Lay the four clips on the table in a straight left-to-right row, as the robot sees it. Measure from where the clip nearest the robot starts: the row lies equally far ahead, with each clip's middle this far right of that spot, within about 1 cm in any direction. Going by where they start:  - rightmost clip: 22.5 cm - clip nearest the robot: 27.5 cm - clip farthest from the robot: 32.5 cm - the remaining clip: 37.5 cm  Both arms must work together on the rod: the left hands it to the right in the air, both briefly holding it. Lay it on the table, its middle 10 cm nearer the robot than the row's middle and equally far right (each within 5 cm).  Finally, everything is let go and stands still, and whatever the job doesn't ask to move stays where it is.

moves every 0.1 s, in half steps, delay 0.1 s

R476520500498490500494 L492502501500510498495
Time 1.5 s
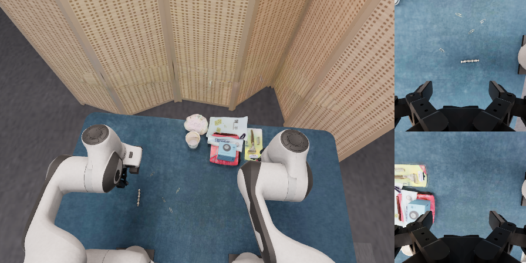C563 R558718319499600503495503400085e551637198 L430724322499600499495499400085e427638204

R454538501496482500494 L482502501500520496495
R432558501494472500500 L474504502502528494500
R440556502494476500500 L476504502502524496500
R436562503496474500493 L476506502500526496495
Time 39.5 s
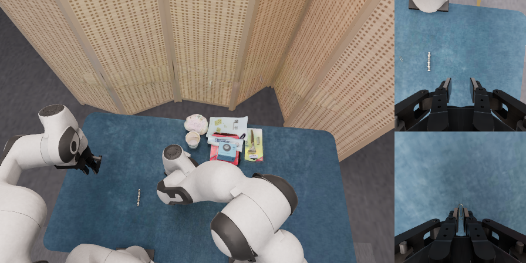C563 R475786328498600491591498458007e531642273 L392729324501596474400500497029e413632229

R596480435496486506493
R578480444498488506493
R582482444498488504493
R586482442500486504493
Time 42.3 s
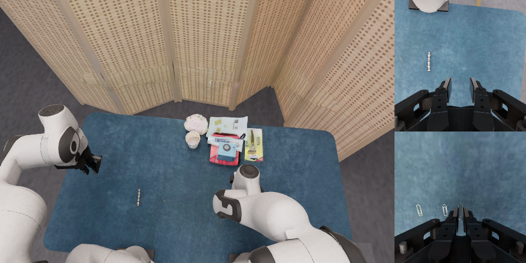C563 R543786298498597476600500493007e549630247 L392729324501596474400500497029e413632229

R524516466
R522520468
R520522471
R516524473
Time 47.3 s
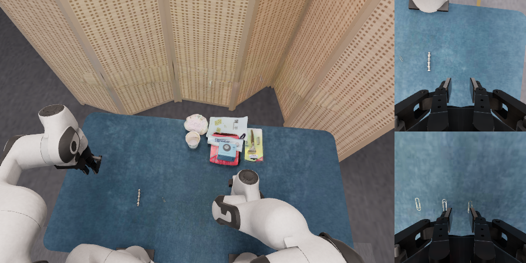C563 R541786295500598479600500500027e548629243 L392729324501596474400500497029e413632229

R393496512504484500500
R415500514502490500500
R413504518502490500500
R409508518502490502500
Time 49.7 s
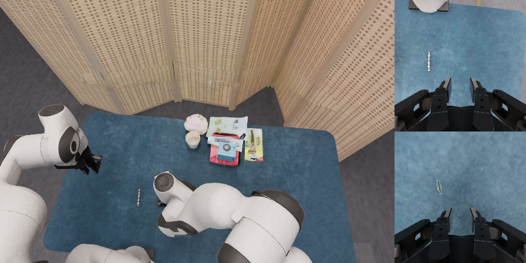C563 R468784306500600498590501544027e532636262 L392729324501596474400500497029e413632229

R431530519502494500500
R447528516
R457534515500498498500
R465538515
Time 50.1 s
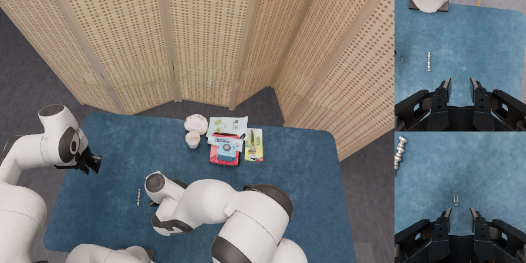C563 R460785307499600500588501548027e528639266 L392729324501596474400500497029e413632229

R469540512500498496500
R475536512
R481536509
R487536509
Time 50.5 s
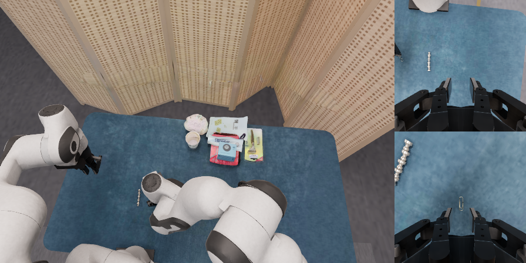C563 R457787308499600500586501550027e526641268 L392729324501596474400500497029e413632229

R491534509
R491534509
R489532509
R489532509
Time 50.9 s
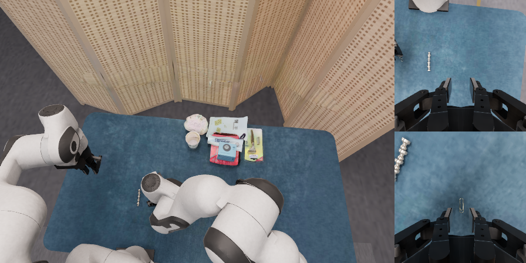C563 R457789308500600500586500550027e525642270 L392729324501596474400500497029e413632229

R488530507
R488530507
R488530507
R489526509
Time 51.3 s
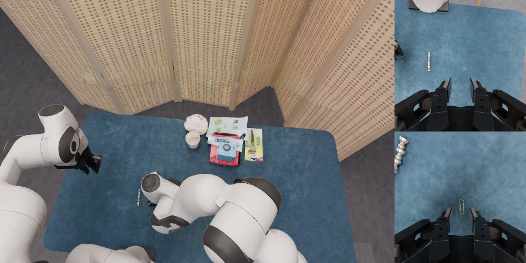C563 R457791308500600499586500550027e524643271 L392729324501596474400500497029e413632229

R489524509
R489522509
R491522509
R490522507
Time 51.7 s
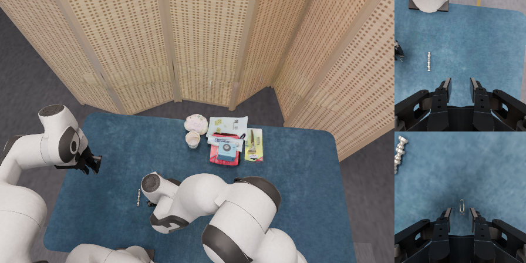C563 R457791308500600500586500550027e524643271 L392729324501596474400500497029e413632229

R490520505
R492518505
R492514507
R494514506
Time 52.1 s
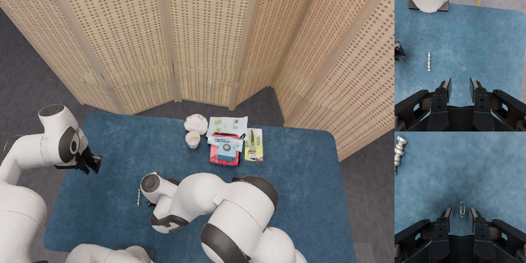C563 R456792308500600500587500550027e523644272 L392729324501596474400500497029e413632229

R494512506
R494512504
R494512504
R494512504
R494512504
R494512504
R496510502
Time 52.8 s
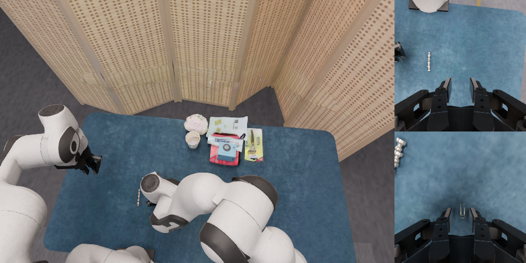C563 R456793308500600500587500550027e523644272 L392729324501596474400500497029e413632229

R498506502
hold
hold
hold
R498500502500500502473
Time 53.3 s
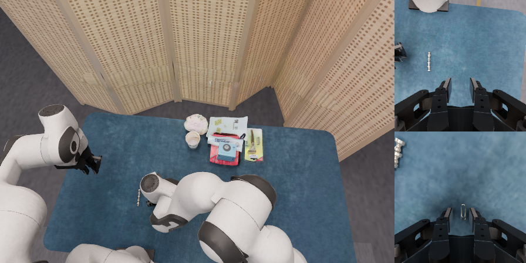C563 R456794308500600500587500549027e522645273 L392729324501596474400500497029e413632229

R498498502500500502473
R500498502500500500477
R504500502500502500486
R504500502500500500493
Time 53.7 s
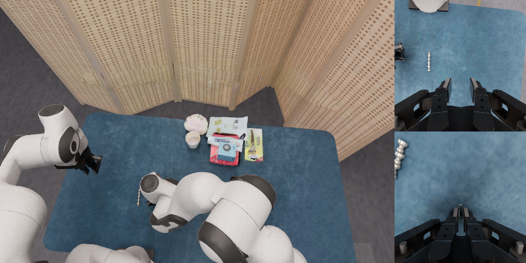C563 R455793309500600500587500550007e522645273 L392729324501596474400500497029e413632229

R504500500500500500493
R504500500500500500493
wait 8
R504484500 L512516497
R504470498 L522534494
R514454497498502500493 L530548494
R526440492498504498493 L536558493
R549440486496506496493 L540560495
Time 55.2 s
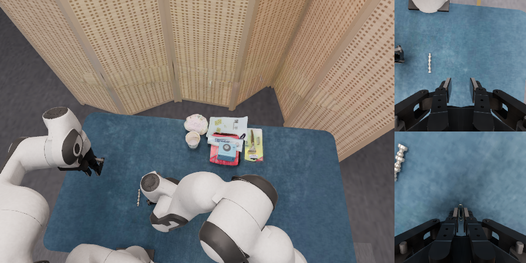C563 R455792310499600500588501548007e523644272 L394733323501596473400501498029e413632229

R573446481496506494493 L540560497
R594458475494508494493 L538556499
R608470472493510492493 L534550502
R614476470491510493493 L532544502
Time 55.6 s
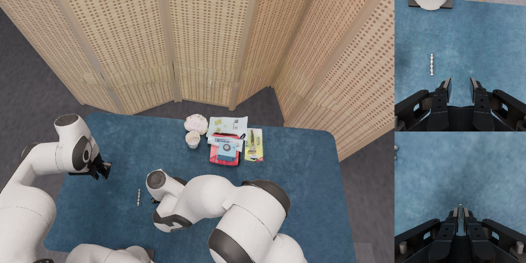C563 R463787309499600499590501543007e528640268 L398741322501596473400501499029e414632230

R612480470492510495493 L530542502
R610480470492512495493 L530542502
R608480472494512496493 L530542502
R606480472494512496493 L532542502
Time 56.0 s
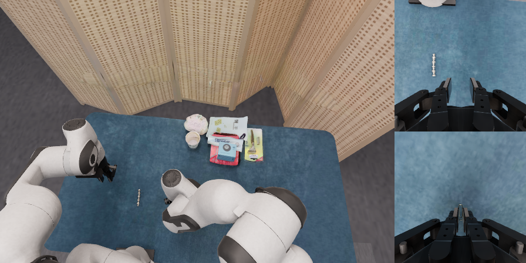C563 R478787307502600494593501536007e534636263 L402747321501596473400501499029e414631231

R606480472496510496493 L532542504
R604480473496510498493 L532542504
R604482473496510498493 L530542504
R604482475496512498493 L530544502
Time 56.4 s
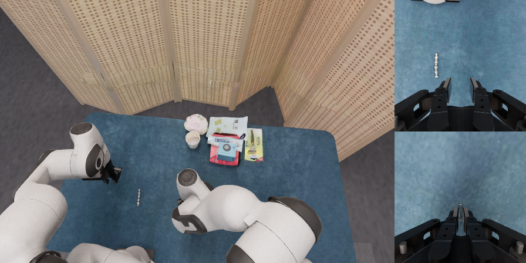C563 R493787304503600491596500529007e538633257 L405752320501596473400501498029e415631233

R605482477496512498493 L530542502
R605484479494512498493 L530544502
R607484478494512498493 L530544502
R605484477494510498493 L530544502
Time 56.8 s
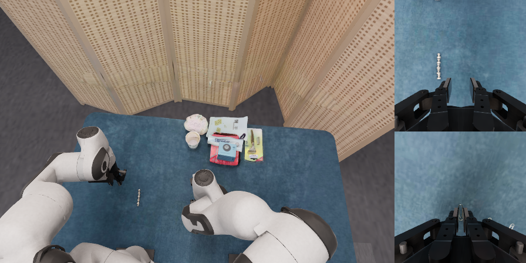C563 R508786302503599488598500521007e541631252 L409757320501596473400501498029e415631236

R604484475492512499493 L530544502
R602484473492512501493 L530542502
R600482473492512501493 L530542502
R600482473492512501493 L530542502
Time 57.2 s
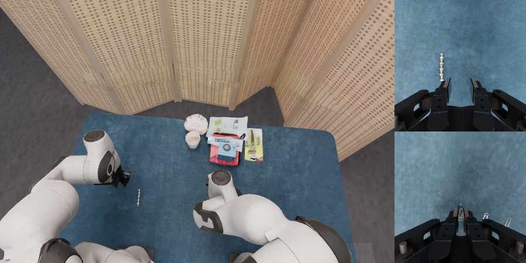C563 R523787300503599485599499514007e544630248 L412763319501596473400501498029e416630240

R600484473490512501493 L530544502
R598484475490510501493 L530544502
R598486475492510501493 L530544502
R600486475492510501493 L530544502
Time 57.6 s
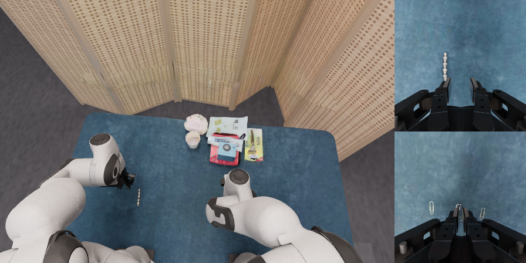C563 R537786298501598482600500505007e548629245 L415768318502596473400501498029e418630244

R598486473492510501493 L530544502
R569486477492506503493 L524534502
R561492480492504503493 L524536502
R553496482494504502493 L526538502
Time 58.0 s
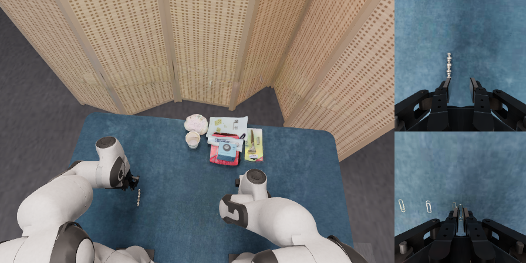C563 R551786295500598479600500498007e551629244 L418773317502596473400501498029e420630248

R551500482494502500493 L526538502
R539508483494502502493 L528540500
R527516486494500502493 L526540500
R515520489494498502493 L522536502
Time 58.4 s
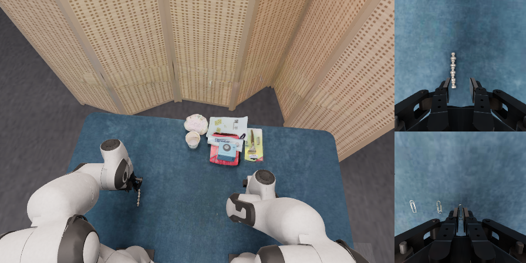C563 R558787294500598478600499495007e552629244 L421777317502596473400501498029e422631252

R510522493 L520532503
R508520497 L516526505
R506518500 L516524505
R506518504 L516524503
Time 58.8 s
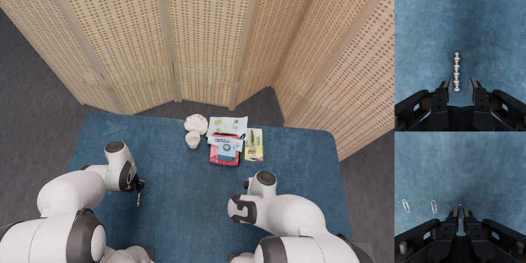C563 R559789292499597476600499495007e553630248 L423781316501596473400501497029e424631256

R504518504 L516524503
R504516506 L514522503
R504512506 L512516503
R504506506 L508512505
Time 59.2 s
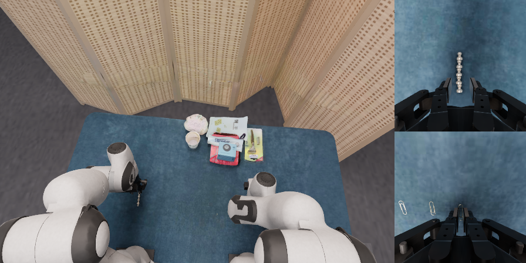C563 R559791292499597476600499495007e554630251 L425783316501596473400501497029e425631258

R505504508 L508508505
R505502508 L506508506
R504502506 L506508506
R504502506 L506508506
R504502506 L506506506
R504502506 L506506506
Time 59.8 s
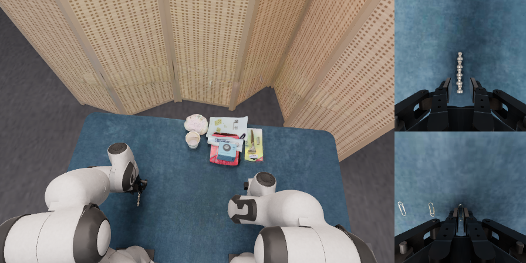C563 R559792292499597476600500495007e554630252 L425784316501596473400500497029e426632259

R504502506 L506506504
R504502506 L506506504
R502502506 L504506504
L504504504
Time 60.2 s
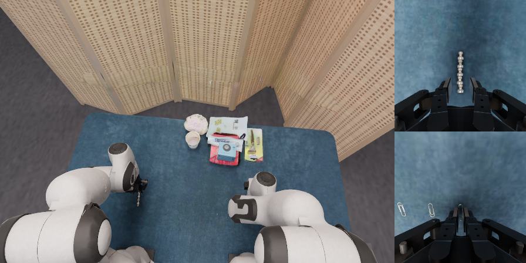C563 R559792293499597476600500495007e554631252 L425784316501596473400500497029e426632259

L504504504
L504504504
L504504504
L504504504
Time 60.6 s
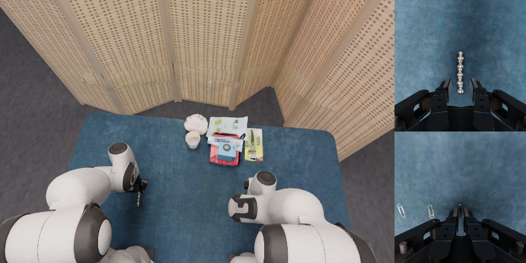C563 R559792293499597476600500495007e554631253 L425784316501596473400500497029e426632259

L504504504
L502502502
hold
hold
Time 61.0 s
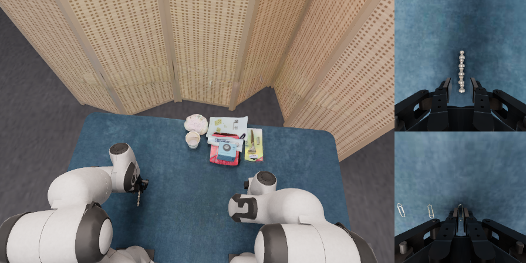C563 R559792293499597476600500496007e554631253 L426784317501596474400500497029e426632260

hold
R500498498500502500523 L498522502
R500498498500502500523 L496544502
R500498498500502500522 L496542500
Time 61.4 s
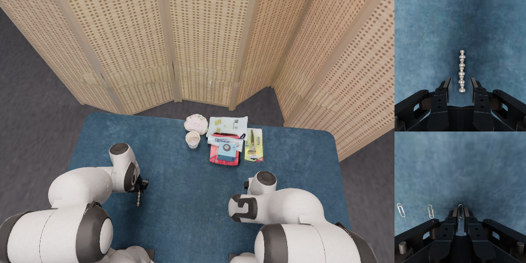C563 R560792293499597476600500496013e554631253 L426785317502597474400501496029e427632261

R500482498500500500512 L496536498
R498468498 L496522498
R498458498 L498512504
R498452498 L500504506
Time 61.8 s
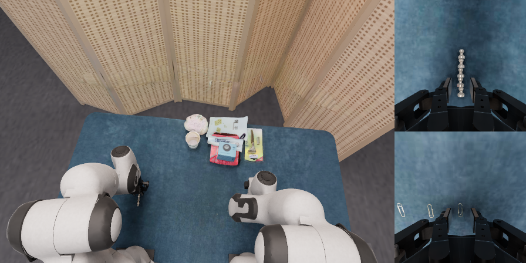C563 R560791293499597476600500496029e554630252 L426790316501596474400500496029e430634266

R498452498 L501502508
R496456496 L501502508
R493460492 L500502506
R493464490 L500502506
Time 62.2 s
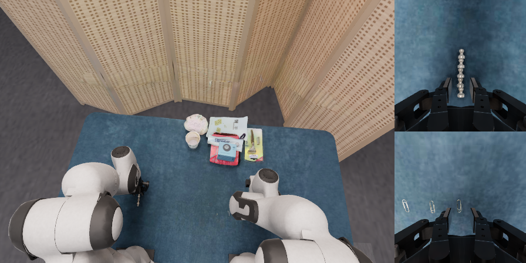C563 R560787294499597476600500496029e553629245 L426791316501597474400500496029e430634267

R493466490 L500504506
R491474489 L500504506
R491480489 L498506506
R491486487 L498506506
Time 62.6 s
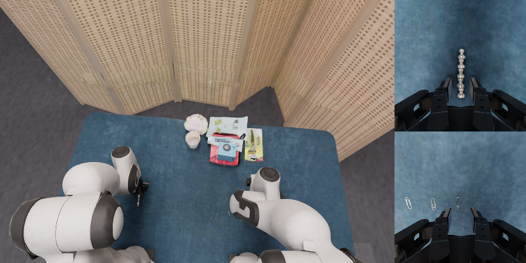C563 R561784295500597476600500496029e552629241 L426791316501597474400500496029e430634267

R491488487 L498504506
R489490487 L501502508
R489490487 L501502508
R489490487 L501500508
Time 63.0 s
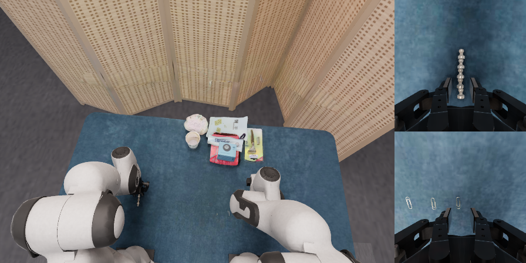C563 R561783295500597476600500496029e552629240 L426792316501596474400500496029e431634268

R491490487 L499500508
R491490487 L499500508
R491490489 L499500508
R491492489 L499500508
R491492491 L499500508
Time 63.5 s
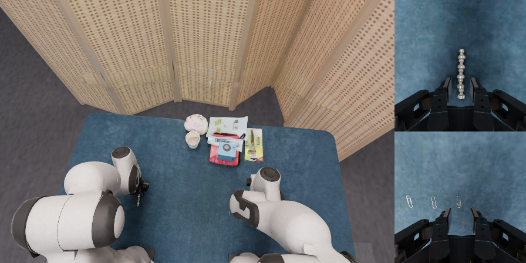C563 R560783294499597476600500496029e552629239 L426792316501597474400500496029e431634268

R491494491 L498500506
R493494490 L498500504
R493494490
R493494490
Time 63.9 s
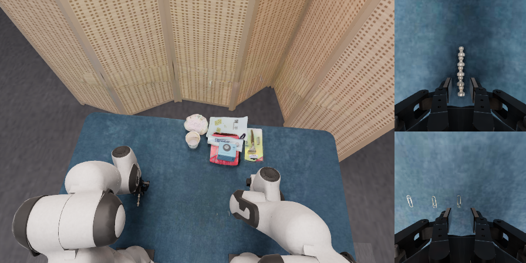C563 R560783294499597476600500496029e552629239 L426792317501597474400500497029e431634268

R493494490
R493494490
R493494492
R496494496
R498496498
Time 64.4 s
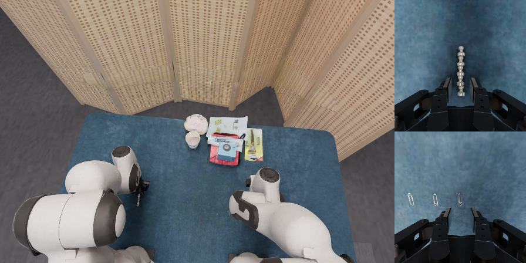C563 R560782293499597476600500496029e552629237 L426792317501597474400500497029e431635269

hold
hold
hold
hold
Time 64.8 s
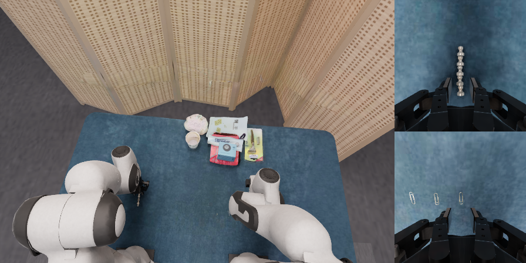C563 R559782293499597476600500496029e552629236 L425792317501597474400500497029e431635269

hold
L502500498500502500471
L502500498500502500471
L502500498500500500474
L500500498500500500484
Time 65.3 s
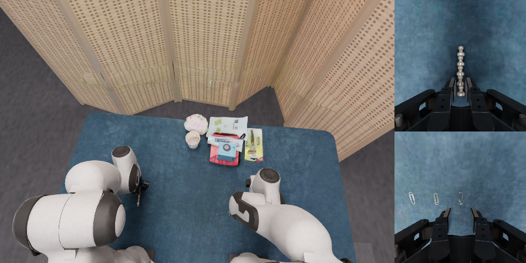C563 R559782293499597476600500496029e552629236 L425792317501597474400500498014e431635269

L500500498500500500489
L500500498500500500489
L500500498500500500489
hold
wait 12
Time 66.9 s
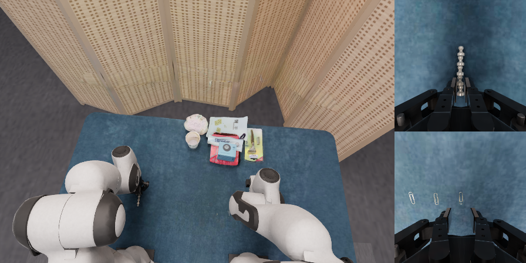C563 R559782293499597476600500496029e552629236 L426792317501597474400500498012e431635269

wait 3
R490496505498508500500 L506470498500494500490
R479490510498514500500 L514440499500488500490
R473488510496518500500 L518424499500484502490
R465482515494524500500 L530420504504472502490
